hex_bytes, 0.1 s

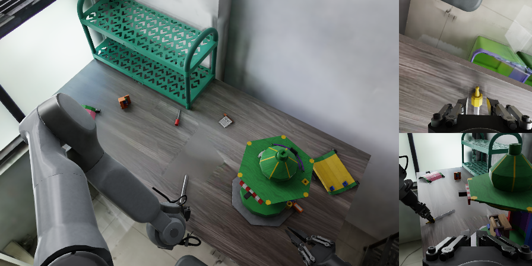R 236 866 221, -57 42 71, 78 1 62, 12. L -66 1056 347, 7 90 44, -99 1 15, 33. Camera 1073, 0 86 52, 100 0 0

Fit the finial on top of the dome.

800800800800800800DDB8057FF7FE8008008009DF
